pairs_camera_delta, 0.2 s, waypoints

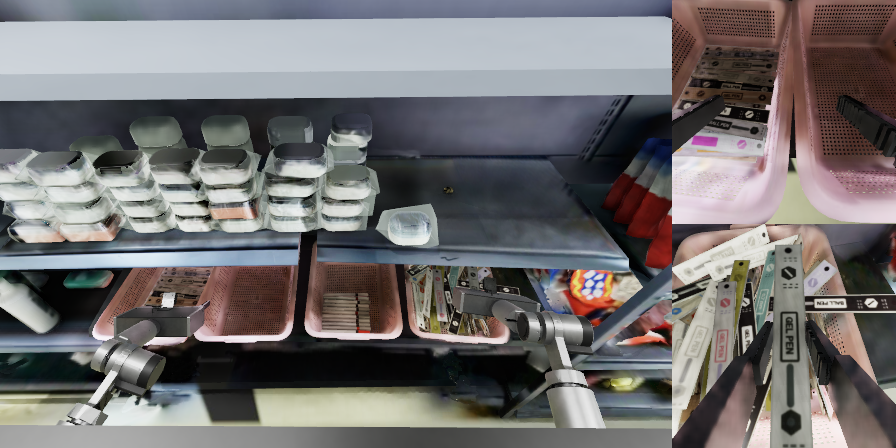R 375 183 858, 14 2 99, 98 11 -14, 25. L -392 213 849, -2 -3 100, 100 0 2, 92. Base. Camera 871, 0 -71 -70

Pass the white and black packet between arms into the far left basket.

R: position x=+0 y=+2 z=-7 rotation rx=-0.1 ry=+0.0 rz=+0.1 grip=-11 | L: position x=+0 y=+0 z=+0 | base forward=+0 left=+0 turn_left=-0.1
